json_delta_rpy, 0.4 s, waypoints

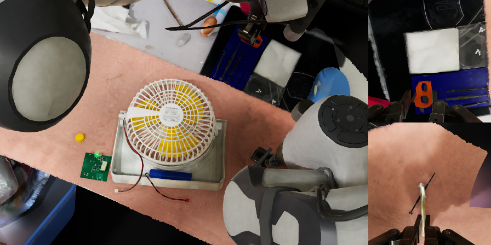R 398 -77 14, 0 0 -100, -34 -94 0, 8. L 677 45 32, 0 0 -100, -97 25 0, 35. Camera 153 48 867, 34 8 -94, 32 -95 4

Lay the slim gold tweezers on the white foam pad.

{"right": {"position": {"x": -0.7, "y": -1.2, "z": 1.1}, "grip": 0.00}, "left": {"position": {"x": -5.4, "y": 8.5, "z": 33.6}, "rotation": {"roll": 0.1, "pitch": -0.1, "yaw": 11.1}, "grip": 0.30}}
